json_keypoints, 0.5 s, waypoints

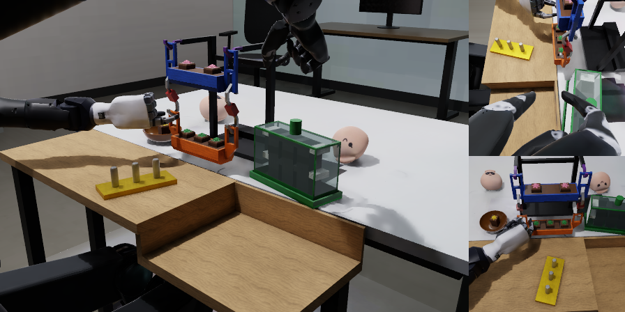R 514 -246 279, 1 70 -71, 100 -1 0, 29, tips -4 95 168, -4 142 185, -15 93 120, -33 96 122, -55 97 119. L 544 105 108, 100 1 -9, 1 -100 3, 42, tips -1 106 160, -1 170 167, 8 104 106, 27 105 107, 46 109 110. Camera -155 -801 418, 67 66 -34, 70 -72 -1
{"right": {"points": [513.0, -330.0, 364.5, 489.6, -245.4, 279.1, 538.3, -246.1, 279.0], "thumb": [-3.6, 94.9, 168.1], "index": [-4.3, 141.8, 185.0], "middle": [-15.5, 92.8, 119.7], "ring": [-33.3, 95.6, 122.1], "little": [-54.7, 96.5, 119.4]}, "left": {"points": [424.1, 104.5, 118.6, 543.8, 74.3, 108.7, 543.3, 135.8, 106.8], "thumb": [-0.9, 106.4, 159.5], "index": [-0.8, 170.1, 167.2], "middle": [8.4, 103.8, 106.2], "ring": [27.1, 104.9, 106.9], "little": [45.7, 109.4, 109.6]}}

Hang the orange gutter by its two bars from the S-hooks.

{"right": {"points": [512.9, -329.9, 364.6, 469.0, -245.3, 279.1, 558.6, -246.4, 278.9], "thumb": [-3.5, 86.3, 170.7], "index": [-5.4, 160.2, 185.5]}, "left": {"points": [374.2, 135.3, 141.8, 494.0, 95.4, 130.8, 493.2, 177.3, 129.2], "thumb": [-1.2, 102.9, 160.3], "index": [-1.3, 176.6, 166.1]}}
